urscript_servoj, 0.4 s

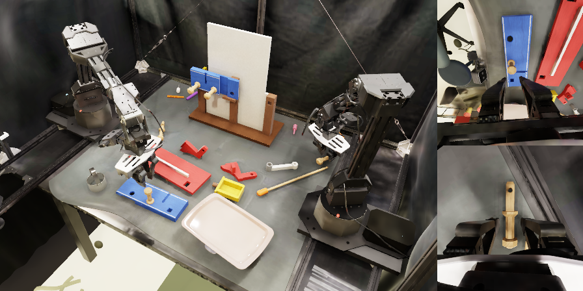R joints -58 -4 53 -24 35 82, 248 -370 21, 25 -14 -96, -49 -87 0, 31. L joints -26 25 -11 0 77 151, -211 40 117, -1 0 -100, 100 4 -1, 26. Camera -682 -461 855, 64 36 -68, 49 -87 0
servoj([-1.0076, -0.0749, 0.9318, -0.4246, 0.6180, 1.4297]) # right
rq_move(124) # right
servoj([-0.4614, 0.4282, -0.1989, -0.0033, 1.3382, 2.6367]) # left
rq_move(145) # left

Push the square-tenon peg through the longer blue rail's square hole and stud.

servoj([-1.0114, -0.0493, 0.9364, -0.4376, 0.5961, 1.4491]) # right
rq_move(119) # right
rq_move(143) # left
